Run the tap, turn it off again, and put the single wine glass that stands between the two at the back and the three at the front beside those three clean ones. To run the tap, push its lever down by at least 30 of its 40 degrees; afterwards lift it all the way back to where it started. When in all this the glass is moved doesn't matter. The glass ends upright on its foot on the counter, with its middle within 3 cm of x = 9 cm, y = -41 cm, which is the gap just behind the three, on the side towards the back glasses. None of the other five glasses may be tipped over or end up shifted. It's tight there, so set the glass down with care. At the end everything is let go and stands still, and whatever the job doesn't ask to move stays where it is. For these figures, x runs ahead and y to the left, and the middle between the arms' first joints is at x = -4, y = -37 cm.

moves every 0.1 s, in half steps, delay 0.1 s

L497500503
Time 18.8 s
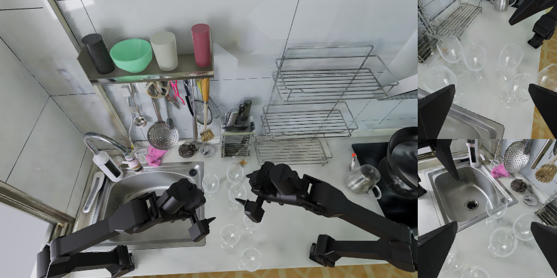C555 R520669321431563536546500589087 L494674308569566531543498410087

L487502510504500501500
L475502518510500502500
L462506526516500504500
L450508534519498506500
L438510537523498507500
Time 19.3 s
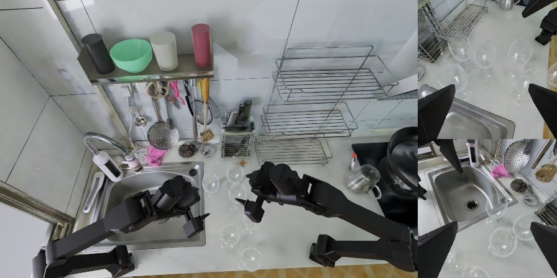C555 R520669321431563535546500589086 L487675313567564537543507410087

L428514540527498509500
L419518541532496513500
L412522536533496515500
L409526534534496518500
L404532530535494520500
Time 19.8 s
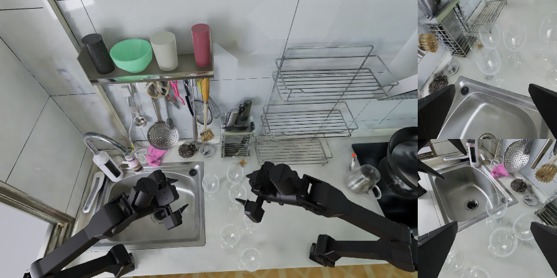C555 R520669321431563535546500589086 L466680323559559555543534417087

L403536526535494525500
L403538521536492528500
L406542514535492531500
L409548511533492535500
L413548508531492536500
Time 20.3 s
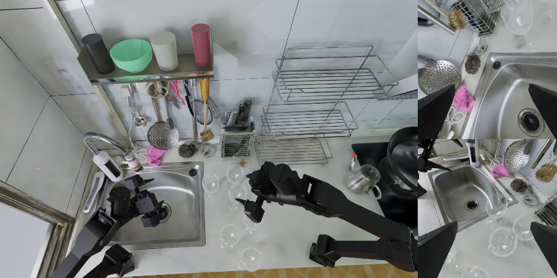C555 R520669321431563535546500589086 L442690328542552574534567434087

L416550505528490537500
L424550502526490538500
L429552499521490539500
L435548502517490537500
L440544500516490535500
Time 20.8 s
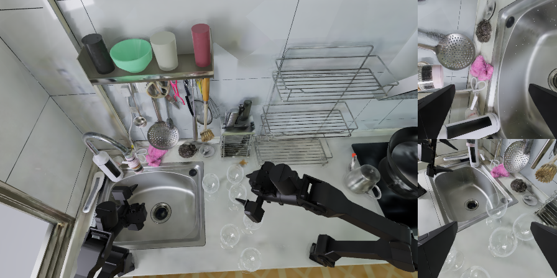C555 R520669321431563535546500589086 L423703329520545587513586452087

L448540501513490533500
L454538501510490530500
L461530500509492525500
L468526498506494522500
L478520500502496516500
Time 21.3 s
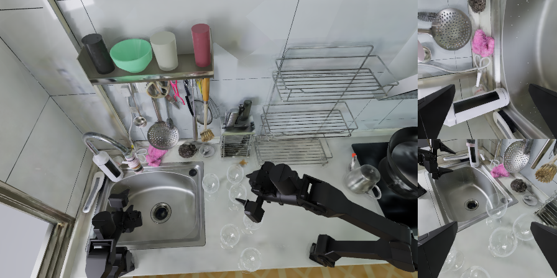C555 R520669321431563535546500589086 L411711329504539592495592462087

L489512500501498509500
L496504500
hold
hold
hold
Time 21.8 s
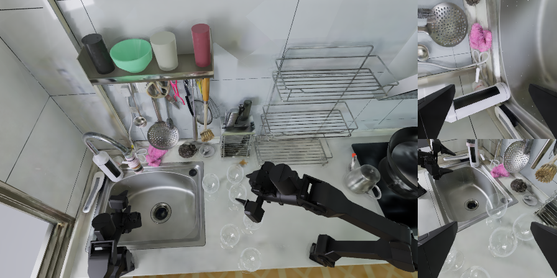C555 R520669321431563535546500589086 L410712329502538592492592462087

hold
R499504504497502497500
R497516507489506491500
R494530515479514483500
R492544520469522475500
R493556523464528466500
R498562525462532461500
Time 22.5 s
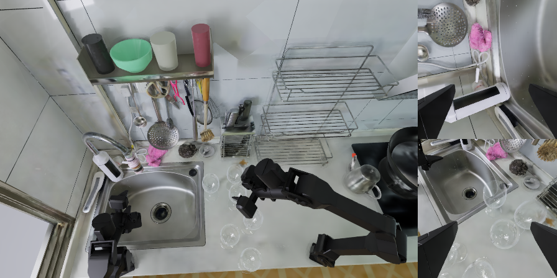C555 R519678325448580530558507581086 L410713329502538592492592462087

R502564522463534459500
R505562519464534460500
R510556517468534461500
R513546512475530466500
R513534510483522474500
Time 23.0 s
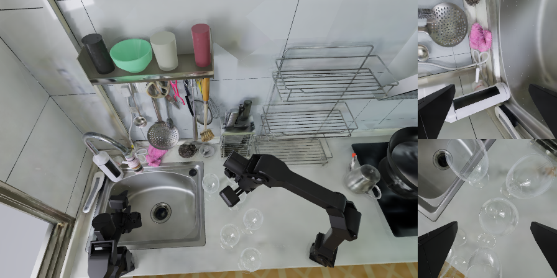C555 R521692329486598513581504559086 L410713329502538592492592462087

R507520505489514485500
R504508501496506494500
hold
hold
hold
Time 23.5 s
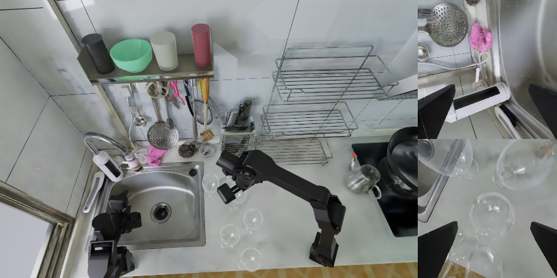C555 R522695330493599510584500554086 L410713329502538592492592462087

hold
R497510501496500499500 L496500509499500502495
R497518501494500498500 L492500520499500502495
R497524501493500495500 L491502527497498503491
R497524501493500495500 L493502527497500503491
R498524499 L491500529499498504491
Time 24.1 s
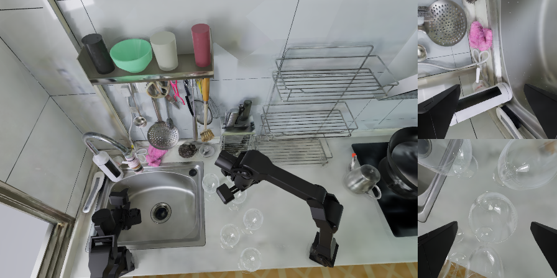C555 R522699330496600506585500553086 L408713333500540592491591460068

R500522500 L491500527497500501491
R500522500 L493502527497500503495
R500520500 L493502527497498503491
R500520500 L493500527499500504491
R500520500 L491500527497500503491
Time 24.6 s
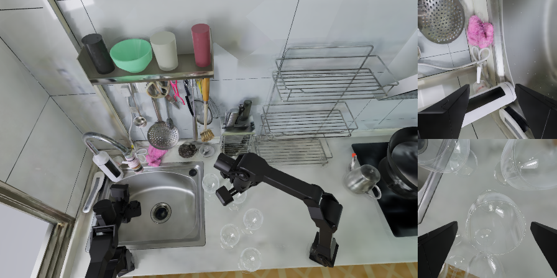C555 R522704330497600505584500554086 L407713339499542591489590458048

R500520500 L493502527497500501491
R502522501 L493500527497498501491
R502512501 L493500527499498504496
R500504500 L493502527497500503491
R498500499500500500495 L491502527497500503495
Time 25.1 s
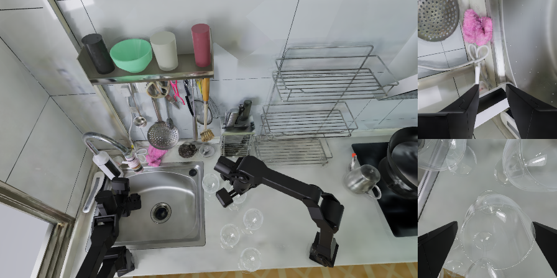C555 R522708330497600505584500554086 L405715346497546589487588454026

R500500500500500500495 L491500527
R500500500500500500491 L493502527497500503495
R500502500500500500491 L493500527497500503505
R500502500500500500491 L491500527
R500500500500500500491 L491502527497498503500
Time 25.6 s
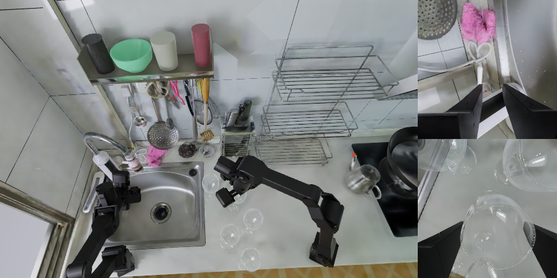C555 R522708330496600505584500554069 L403716352496548587486586452024

R500498500500500500495 L493500529
R500498500500500500491 L493500527499498504500
R500500500500500500495 L495500517
R500500500500500500495 L496500516
R500500500500500500495 L496504516497500501500
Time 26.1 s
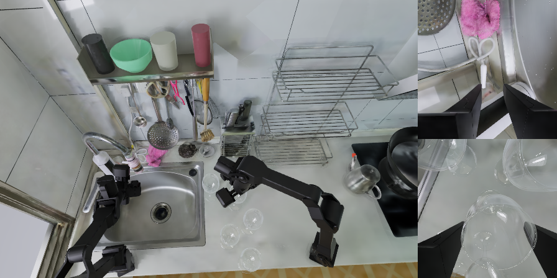C555 R522708330497600505584500554066 L401716358494550587484585450025

R500500500500500500506 L495502517
R500492500 L495498517
R502488501 L496500516497500501500
R500484500 L497498514
R498486499 L496502511
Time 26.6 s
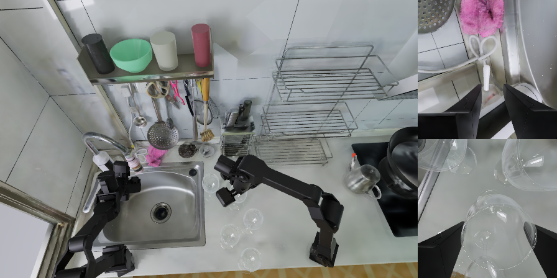C555 R522706330497600505584500554066 L400716362494551586484584449025

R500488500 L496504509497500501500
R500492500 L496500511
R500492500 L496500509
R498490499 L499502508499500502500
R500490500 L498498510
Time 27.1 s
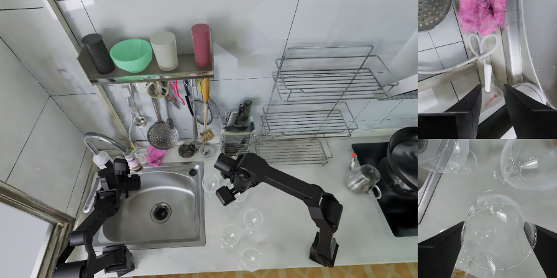C555 R522703330496600505584500554066 L399717365493552585483584448025

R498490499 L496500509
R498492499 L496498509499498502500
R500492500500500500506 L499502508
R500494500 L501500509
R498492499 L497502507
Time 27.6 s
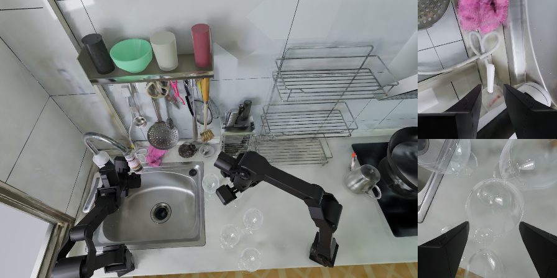C555 R522701330496600505584500554059 L399717367491552585482583447025

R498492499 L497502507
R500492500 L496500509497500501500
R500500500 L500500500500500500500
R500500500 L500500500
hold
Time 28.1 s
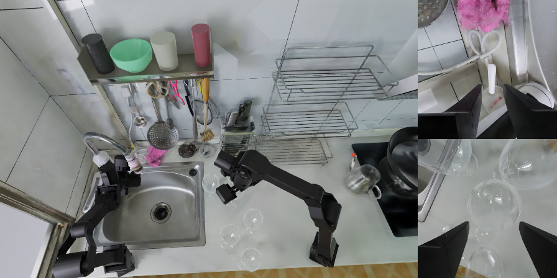C555 R522700330496600505584500554059 L398717368491553585482583447025

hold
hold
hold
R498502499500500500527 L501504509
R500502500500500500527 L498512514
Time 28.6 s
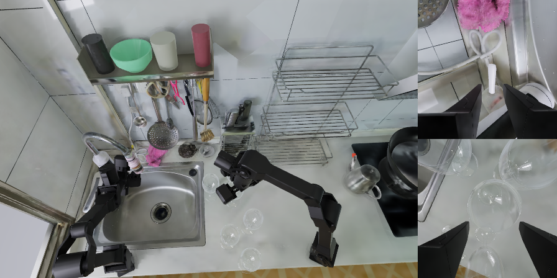C555 R522699330496600505584500554065 L398717368491553585482583447025

R500502500500500500514 L496514520497500501500
L498512521
R499508504 L498514521
R496516505 L498516521
R494520509 L496514520
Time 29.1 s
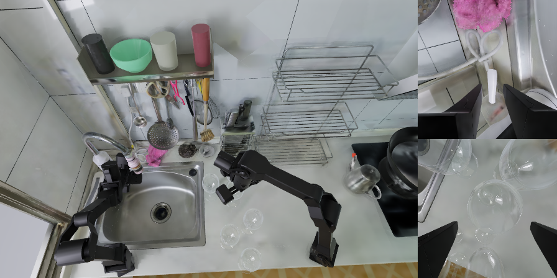C555 R522701330496600505584500554086 L398721373491553584482582446025

R494520509 L498510521
R494518509 L496512520
R494518509 L498512521
R496518509 L495516513
R496518509 L495518507
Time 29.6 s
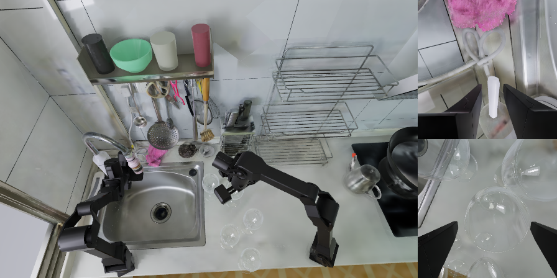C555 R520705332496600505584500554086 L397724378491553584482582446025

R494518509 L493520501
R494518509 L496520499
R498510506 L494520498
R499504502 L492518499
L494512500
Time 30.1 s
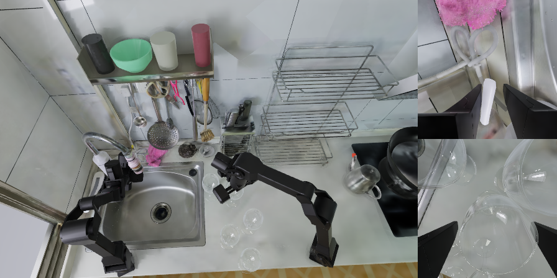C555 R520709334496600505584500554086 L395729378491553584482582446025

R500500500500500500495 L496510500
R500500500500500500495 L496512500
R500500500500500500490 L496512499
R499500502500500500490 L494510500
R500500500500500500490 L496510500
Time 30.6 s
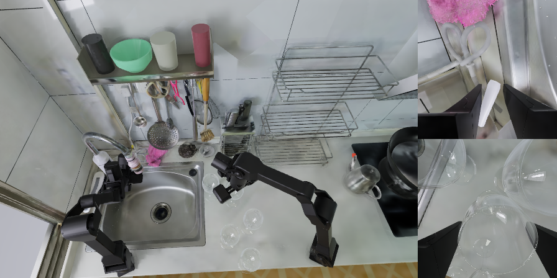C555 R520709334496600505584500554068 L394731378491553584482582446025

R502500501500500500490 L496510499
R500500500500500500495 L496508499
R498500499500500500490 L498506499
R500500500500500500495
R500500500500500500495
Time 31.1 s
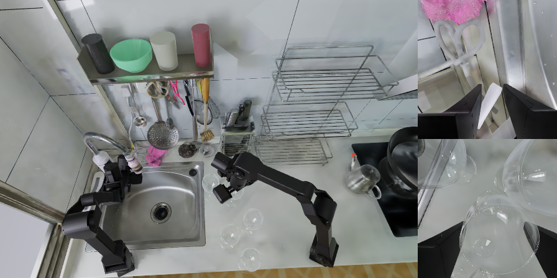C555 R520709334496600505584500554066 L394733378491553584482582446025

R500500500500500500495
R500500500500500500505
hold
R500498500
R500492500
R501490498
R499488497
R499492497
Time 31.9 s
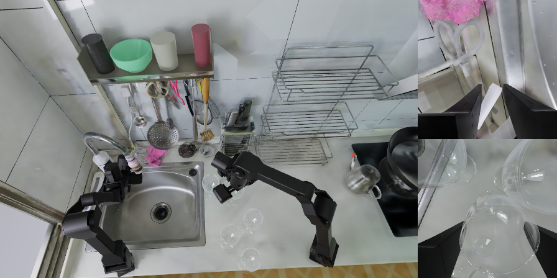C555 R520708334497600505584500554066 L394733378491553584482582446025

R499492497
R501490498
R501488498
R499490497
R498492499
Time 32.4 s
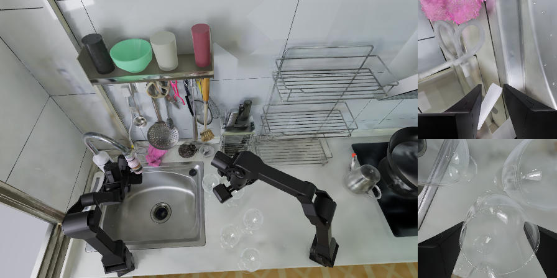C555 R520706333497600505584500554066 L394733378491553584482582446025

R498496499
hold
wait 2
R500488500 L504488500
R500478500 L507480499
R500476496 L508472501
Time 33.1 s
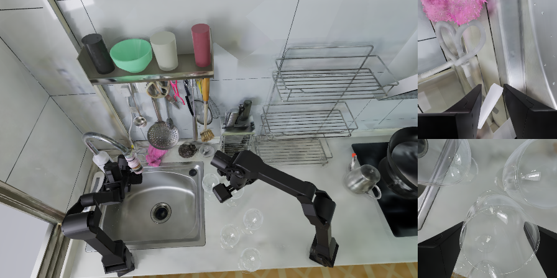C555 R519704333496600505584500554066 L395732378492554584481582446025

R499478493 L508472501
R496486483 L510472502
R493494475 L510472502
R492500471 L510472502
R494500472 L510474502
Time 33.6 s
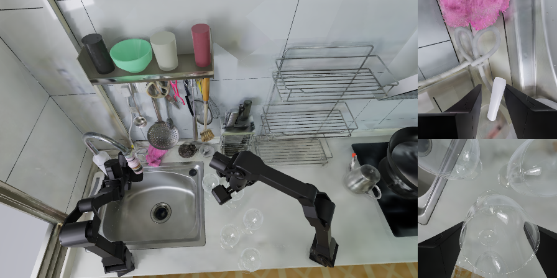C555 R518701329497600505584500554066 L397726378492554584481582446025

R494498472 L506478502
R495500474 L504484501
R493500474 L502488501
R494502472 L500488500
R494500472 L499492493
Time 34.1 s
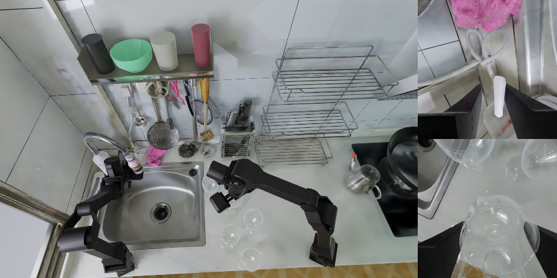C555 R516701322497600505584500554066 L398722378491554584481582445025

R494500472 L500494485
R493498474 L500496478
R493498474 L498494478
R496498483 L501496487
R499502487 L502494490
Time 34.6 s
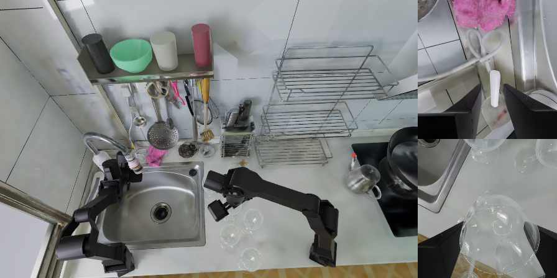C555 R515701316497600506584500554066 L398721375491553584481582446025

R498502484 L501492487
R497500481 L501494487
R497506486 L501494487
R497510490 L502494486
R497512490 L502494486
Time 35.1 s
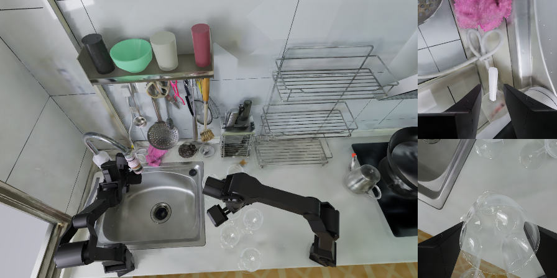C555 R514702312497600506584500554066 L398719371491553584482582446025

R498506495 L501498492
R501508498 L500496494
R500510500 L501496492
R500510500 L502496490
R500510500 L502496490
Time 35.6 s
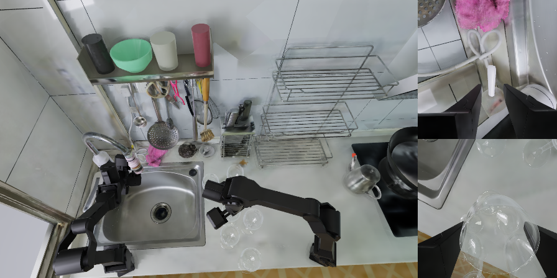C555 R514704311497600506584500554066 L398718369491553584482582446025

R501508498 L499496493
R501506498
R502506501
R500508500
R500510500
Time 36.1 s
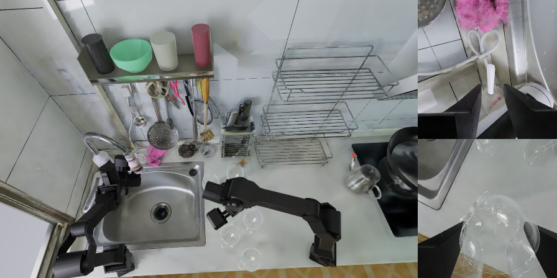C555 R514707311497600506584500554066 L398718368491553584482582446025

R501510498
R502506501
R500504500
R500508500
R500508500
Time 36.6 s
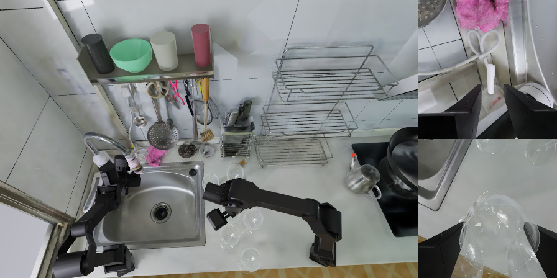C555 R514709311497600506584500554066 L398717368491553584482582446025

R500508500
hold
hold
hold
hold
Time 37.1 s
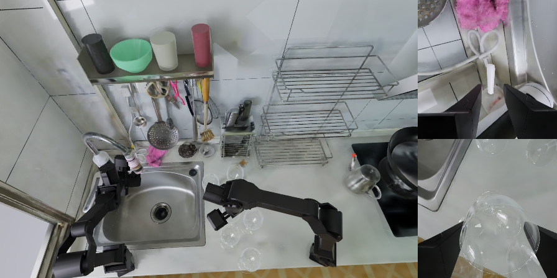C555 R514709311496600506584500554066 L398717368491553584482582446025

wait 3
R502500501500500500517
R500500500500500500517
R500500500500500500510
hold
hold
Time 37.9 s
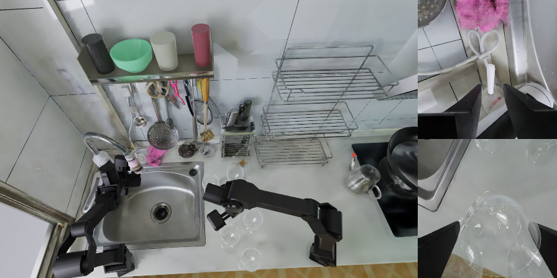C555 R514710311497600506584499554081 L398717368491553584482582446025

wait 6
R500492500
R500484500
R500478500
R500480500
R500482500
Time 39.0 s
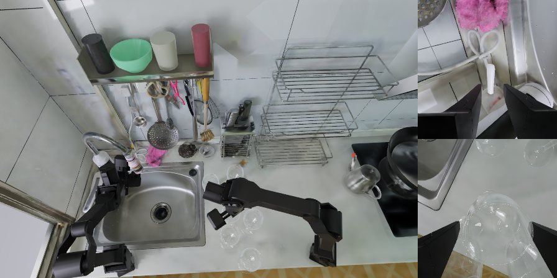C555 R514706311496600506584500554081 L398718368491553584482582446025

R500482500
R500480500
R500480500
R499478502502500501500
R499476502505500504500
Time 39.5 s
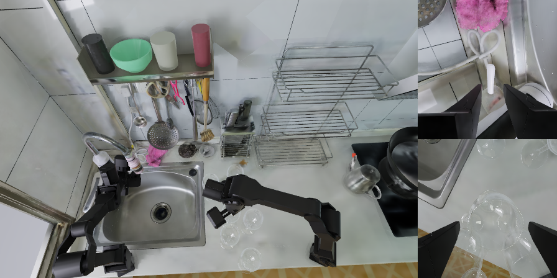C555 R514701311496600506584500554081 L398718368491553584482582446025

R498472499507500505500
R500472500507500505500
R498474499507500505500
R499474502507500503500
R499484502506500502500
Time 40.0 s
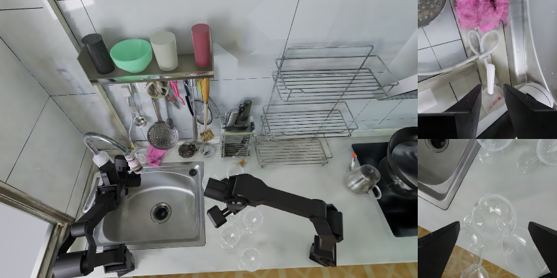C555 R513694311492599512584500554081 L398718368491553584482582446025

R500494500
hold
hold
hold
hold
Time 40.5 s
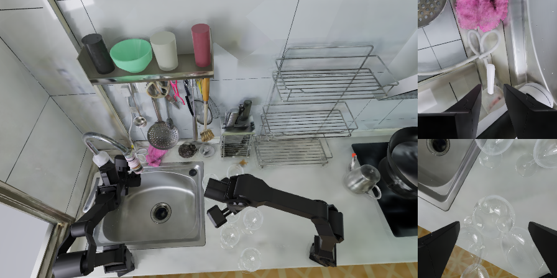C555 R513693311492599513584500554081 L398718368491553584482582446025

hold
hold
hold
hold
hold
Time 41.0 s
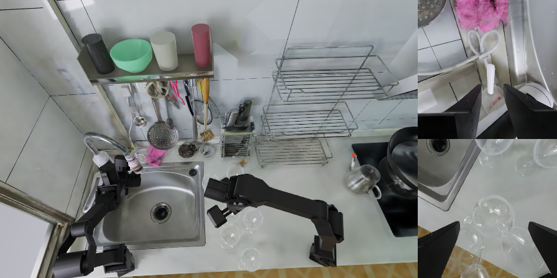C555 R513693311492599513584500554081 L398718368491553584482582446025

hold
hold
hold
hold
hold
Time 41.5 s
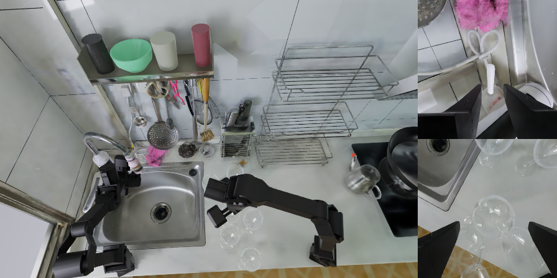C555 R513693311492599513584500554081 L398718368491553584482582446025

done
